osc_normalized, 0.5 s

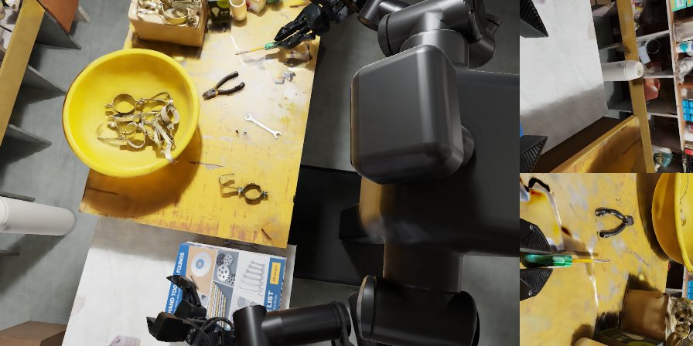R 262 -476 46, 74 31 -59, 37 -93 -3, 18. L 478 333 82, 76 -22 -61, -28 -96 0, 103. Camera 230 165 1047, 3 -20 -98, -99 -15 0

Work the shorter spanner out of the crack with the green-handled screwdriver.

[0.080, 0.406, 0.217, 0.103, 0.235, -0.216, 1.00, 0.000, 0.000, 0.000, 0.000, 0.000, 0.000, -1.00]
